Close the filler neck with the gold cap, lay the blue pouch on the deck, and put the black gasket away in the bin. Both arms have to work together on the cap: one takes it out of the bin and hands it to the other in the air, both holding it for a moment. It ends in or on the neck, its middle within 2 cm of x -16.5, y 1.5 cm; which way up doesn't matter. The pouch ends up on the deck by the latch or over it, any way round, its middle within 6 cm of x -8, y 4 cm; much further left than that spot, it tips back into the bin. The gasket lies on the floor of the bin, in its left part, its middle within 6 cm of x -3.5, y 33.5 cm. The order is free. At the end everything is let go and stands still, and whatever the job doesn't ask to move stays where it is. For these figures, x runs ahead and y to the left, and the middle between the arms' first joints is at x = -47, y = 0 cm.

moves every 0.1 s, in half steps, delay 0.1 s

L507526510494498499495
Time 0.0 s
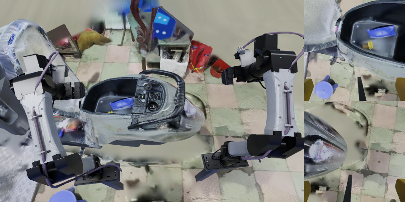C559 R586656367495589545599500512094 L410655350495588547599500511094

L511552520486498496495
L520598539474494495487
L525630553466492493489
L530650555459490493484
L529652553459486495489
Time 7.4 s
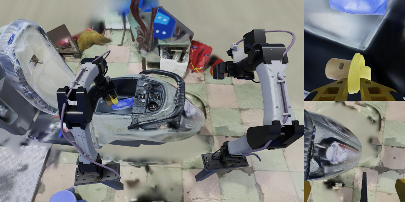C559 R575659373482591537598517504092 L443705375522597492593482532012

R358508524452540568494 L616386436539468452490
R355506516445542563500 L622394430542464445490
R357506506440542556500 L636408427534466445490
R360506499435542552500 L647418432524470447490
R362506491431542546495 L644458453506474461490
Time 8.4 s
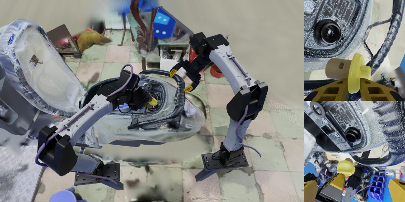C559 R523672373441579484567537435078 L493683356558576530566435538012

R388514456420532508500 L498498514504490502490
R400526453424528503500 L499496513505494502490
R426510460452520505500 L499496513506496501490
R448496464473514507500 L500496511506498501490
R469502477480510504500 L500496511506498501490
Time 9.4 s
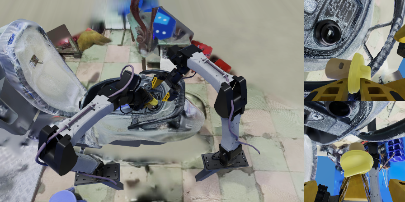C559 R503679364435566462552502415078 L493683356557576531565435541012

R490498493494500504500 L500494511506498501490
R492498494494500504500 L500494511506498501490
R490498493494500504500 L499496508
R490498493494500504500 L498496505
R492498494494500504500 L498496504
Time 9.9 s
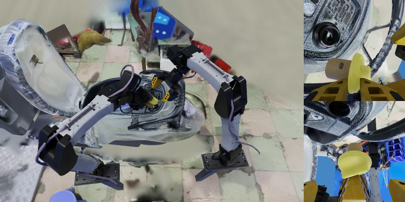C559 R503679364435566462552502414078 L493683357556576533564435540012

R492498494496498505500
R490498493496498505500
R490498493496498505500
R490498493496498505500
R490498493496498505500
R492498494496498505500
R492500494
R495502498
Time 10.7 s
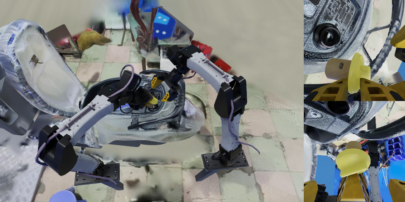C559 R502679363434565461552502415078 L493683357556576533564435540012

R496502498
R496502498
R496504498
R496502498
R496504498
R496504498
R496504498
R496504498
R498504499
R498504499
hold
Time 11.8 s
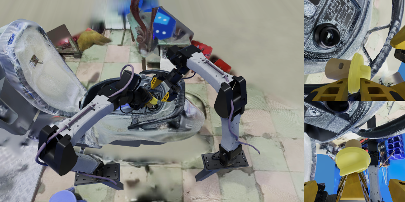C559 R502679363434564461552502415078 L493683357556576533565435540012

hold
R491500491509502491500
R483498484519502482500
R478508477517502481500
R479514478513504486500
R490510489509506491500
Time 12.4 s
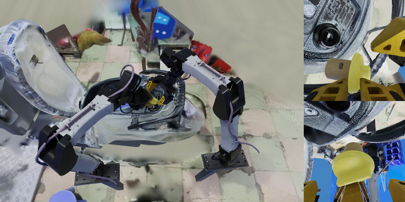C559 R497682360438569463554504416078 L493683357556576533565435540012

R497504492505508494500
R502508501502506495500
R505516504499506493500
R505508504501504494500
R505506504501504494500
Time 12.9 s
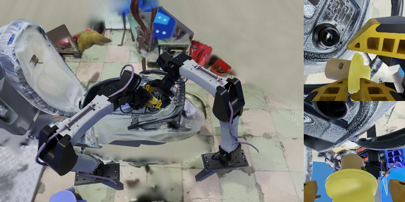C559 R495686358439570463553502415078 L493683357556576534565435540012

R505504504502502495500
R505504504502502495500
R505504504502502495500
R505504504
R505504504
R505504504
R503502503
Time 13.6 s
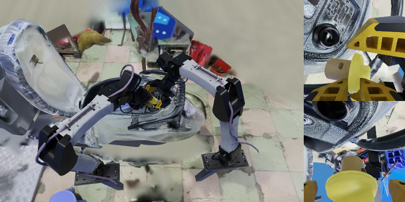C559 R495687359440571464553501415078 L493683357556576534565435540012

hold
hold
hold
hold
R499498502500500500460
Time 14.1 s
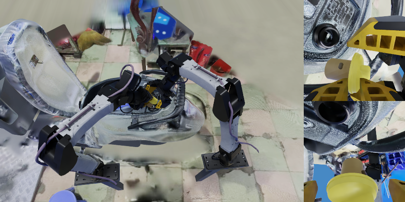C559 R495687359441572465552501415078 L493683357556576534565435540012

R499496502500500500460
R498496504502500501460
R498496504502500501460
R498496504502500501460
R498496504502500501460
